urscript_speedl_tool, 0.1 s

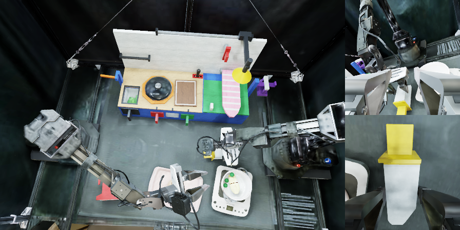R 237 938 209, -2 100 -1, -5 1 100, 41. L 114 738 73, 94 17 28, 17 47 -87, 32. Camera 990, 1 93 38, 100 -1 0

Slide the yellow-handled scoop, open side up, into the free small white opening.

speedl(in_tool([0.008, -0.042, -0.201, 0.38, -0.13, 0.18]), a=5) # right
rq_move(255) # right
speedl(in_tool([0.000, 0.000, 0.000, 0.00, 0.00, 0.00]), a=5) # left
rq_move(114) # left
